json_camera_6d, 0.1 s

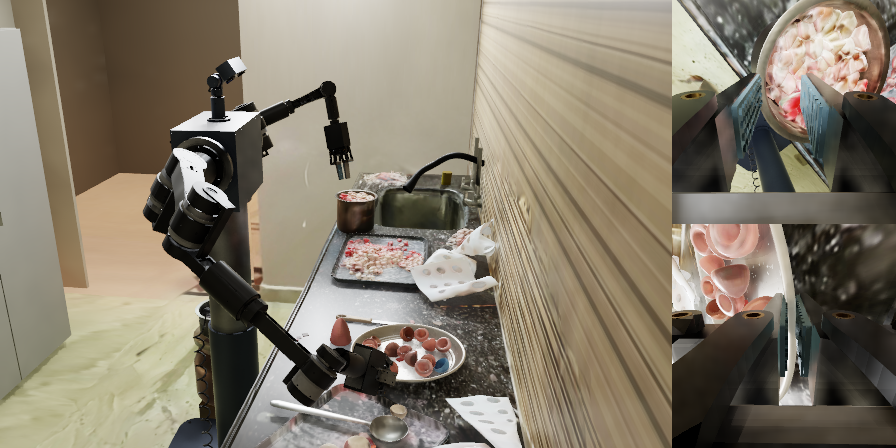R 123 358 1413, 38 33 86, -28 93 -23, 5. L 32 -194 2432, 18 98 9, 72 -6 -69, 26. Camera 857, 0 -94 -34
{"right": {"position": [0.123, 0.358, 1.413], "rotation": [0.880, 0.156, -0.448, -0.283, 0.931, -0.232], "gripper": 0.005}, "left": {"position": [0.032, -0.194, 2.432], "rotation": [0.673, -0.189, 0.715, 0.719, -0.062, -0.692], "gripper": 0.026}}

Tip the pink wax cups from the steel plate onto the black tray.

{"right": {"position": [0.123, 0.336, 1.411], "rotation": [0.877, 0.160, -0.453, -0.277, 0.939, -0.205], "gripper": 0.000}, "left": {"position": [0.044, -0.194, 2.420], "rotation": [0.591, -0.143, 0.794, 0.798, -0.046, -0.601], "gripper": 0.028}}
